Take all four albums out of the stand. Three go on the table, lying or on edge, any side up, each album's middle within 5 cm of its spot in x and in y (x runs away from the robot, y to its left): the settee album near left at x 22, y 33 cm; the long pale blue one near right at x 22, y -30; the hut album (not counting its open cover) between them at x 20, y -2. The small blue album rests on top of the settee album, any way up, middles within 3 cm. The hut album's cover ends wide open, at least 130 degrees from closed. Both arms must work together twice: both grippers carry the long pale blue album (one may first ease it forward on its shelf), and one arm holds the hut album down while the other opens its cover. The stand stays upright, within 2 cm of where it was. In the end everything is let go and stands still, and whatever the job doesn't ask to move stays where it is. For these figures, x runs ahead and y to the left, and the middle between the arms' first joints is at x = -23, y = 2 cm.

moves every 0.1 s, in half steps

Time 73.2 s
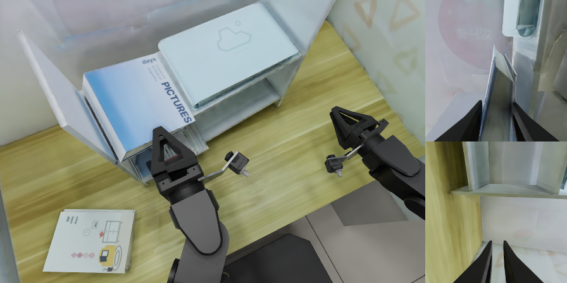C571 R567640318448518584490402515013e647603232 L480603290456499590499600501034e469622177

R463474494505498504500 L539502436
R458474491505496504500 L543514427
R457478493504498506500 L533512434
R454476494504498506500 L531506435
R454476494505498504500 L531508430
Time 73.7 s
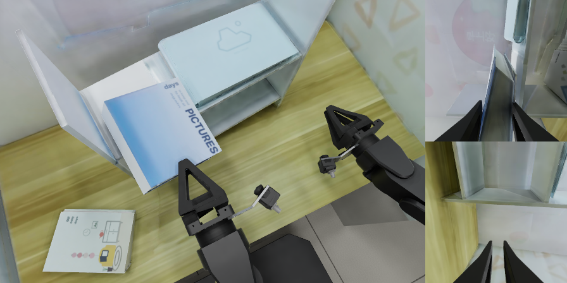C571 R562637317448516584491401513013e646605233 L489602278457498590501600502034e473624169

R452472493506496505500 L533512425
R461478495504496506500 L519514449
R461480493502498505500 L517514450
R459478494503500504500 L520514439
R449470491506498505500 L530514421
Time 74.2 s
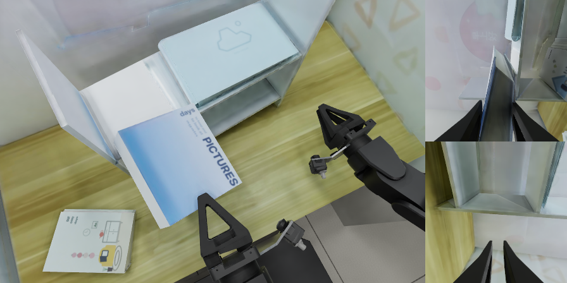C571 R556633316448513585491401510013e643607234 L498602263456498590501600503034e477625158

R459476494504496506500 L521520446493502501490
R461478495504496506500 L494530451492498503490
R461476495505498504500 L475540444490492502490
R451472492505498504500 L472552434488492503490
R449470491504498506500 L463562443485492504490
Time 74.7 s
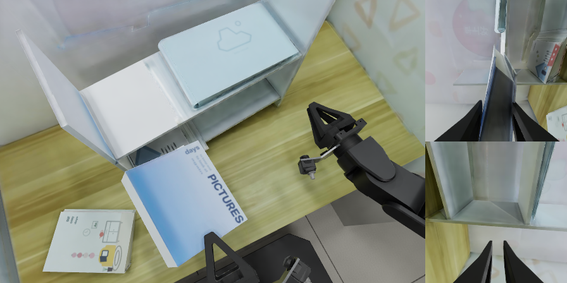C571 R550629315448511585493401508013e640609235 L498609251454504589503600498034e477623145

R451470492506498507500 L445558457485490504490
R451470492506498507500 L434564462485488504490
R463478494502498505500 L456554472487492505490
R463476494503496504500 L457564469482494505490
R461472493505498504500 L448570465483492503490
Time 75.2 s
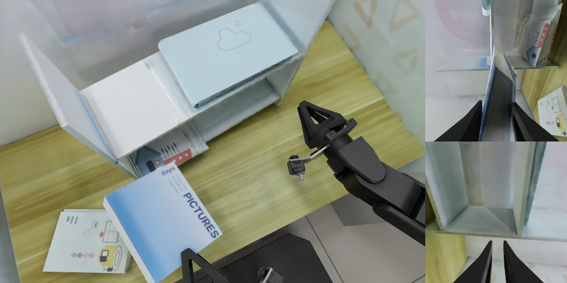C571 R545626315448509585494400507013e636611235 L490615246449508586505600494034e474620138

R452468493506498505500 L434576458480488506490
R460474492504496506500 L453562469482492505490
R461476493504498506500 L455558470485492504490
R463476494 L443562466485490504490
R450470490505498504500 L431576459480490506490e466472469
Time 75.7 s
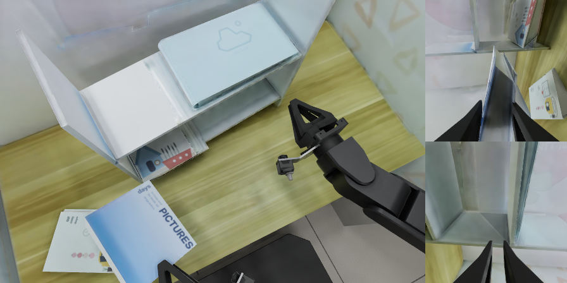C571 R538623314449506586495400504013e632613237 L479626240442515580508599487034e470617132

R460472490505496504500 L449562467482494505490
R463474494504496506500 L446552479486494507490
R462476495505498504500 L435554487488492503490
R452470495505498504500 L419566488482490505490
R461476493504498506500 L438550486485492508490
